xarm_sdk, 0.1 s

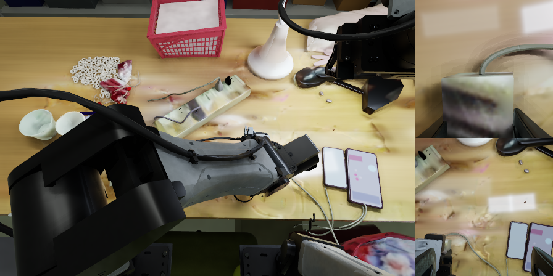R 277 -230 309, 48 -2 -88, -2 -100 1, 78. L 201 -103 17, 33 -2 -94, -9 -100 -1, 48. Camera 19 -5 559, 47 1 -88, 1 -100 0
right.set_servo_cartesian([276.7, -230.3, 309.4, 179.4, -28.5, -0.7])
right.set_gripper_position(671)
left.set_servo_cartesian([201.4, -102.9, 16.9, -179.5, -19.4, -5.5])
left.set_gripper_position(412)

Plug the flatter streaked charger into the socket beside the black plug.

right.set_servo_cartesian([278.7, -211.0, 294.4, 185.9, -26.5, -0.7])
right.set_gripper_position(502)
left.set_servo_cartesian([205.8, -96.8, 54.0, -180.5, -21.5, -8.5])
left.set_gripper_position(42)
